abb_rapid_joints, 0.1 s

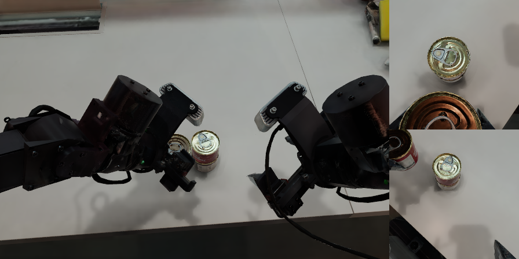R joints 46 51 50 -48 4 2, 193 -122 176, 48 43 -76, 67 -74 0, 87. L joints -49 79 53 -24 -2 2, 249 23 121, 42 -48 -77, -76 -65 -1, 52. Camera -42 9 609, 56 -3 -83, -6 -100 0
T_ROB_R: MoveAbsJ [45.9,51.3,50.1,-47.5,3.9,1.9], vmax, fine, tool0;
T_ROB_R: g_MoveTo 87.4;
T_ROB_L: MoveAbsJ [-49.3,78.7,53.5,-24.2,-2.2,1.6], vmax, fine, tool0;
T_ROB_L: g_MoveTo 51.8;

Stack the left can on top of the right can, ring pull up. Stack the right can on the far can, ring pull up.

T_ROB_R: MoveAbsJ [46.1,51.4,50.0,-48.4,4.1,2.0], vmax, fine, tool0;
T_ROB_R: g_MoveTo 87.3;
T_ROB_L: MoveAbsJ [-49.3,78.7,53.5,-24.2,-2.0,1.7], vmax, fine, tool0;
T_ROB_L: g_MoveTo 40.5;
